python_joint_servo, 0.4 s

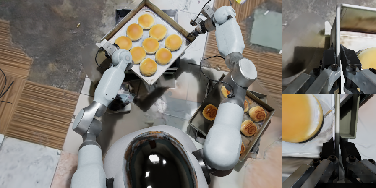R joints 3 51 -32 24 22 -31 -64, 633 -445 266, 24 33 -91, 51 -84 -17, 9. L joints 14 -88 22 -55 -85 5 -66, 700 50 267, 61 20 -76, 50 -85 18, 8. Camera 123 14 1481, 20 -6 -98, -29 -96 0
right.servo_j([0.058, 0.882, -0.558, 0.419, 0.379, -0.542, -1.120])
right.gripper.move(0.009)
left.servo_j([0.240, -1.541, 0.389, -0.966, -1.476, 0.090, -1.158])
left.gripper.move(0.008)

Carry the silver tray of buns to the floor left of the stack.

right.servo_j([0.082, 0.801, -0.556, 0.568, 0.380, -0.638, -1.141])
right.gripper.move(0.000)
left.servo_j([0.192, -1.494, 0.428, -1.069, -1.557, 0.095, -1.252])
left.gripper.move(0.000)
